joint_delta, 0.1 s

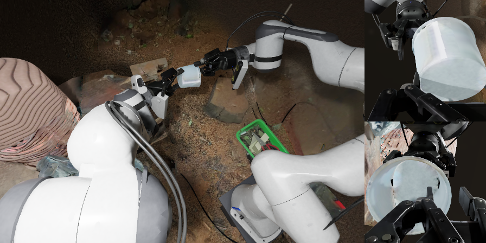R joints -96 58 70 -118 35 109 -34, 533 -323 605, 22 98 2, -1 -2 100, 40. L joints -47 31 19 -110 -122 113 52, 553 -265 561, 13 -98 -13, 3 14 -99, 84. Camera 116 -2 1186, 37 -23 -90, -52 -85 0

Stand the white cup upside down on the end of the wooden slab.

R499499499500501502503499 L501501499500499495503460
